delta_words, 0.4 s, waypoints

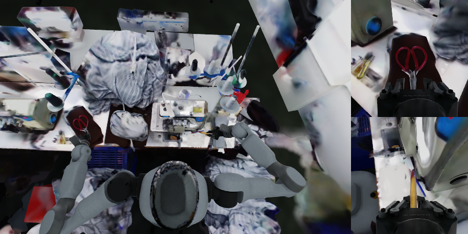R 240 1279 322, -53 83 15, 27 0 96, 15. L -638 1245 314, -39 72 58, 83 0 56, 42. Camera 1348, 1 94 33, 100 -1 0

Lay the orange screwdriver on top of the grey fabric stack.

R right 34 up 16 near 20 tipaway 1 cw 16 tipleft 3 close 15 L right 0 close 1
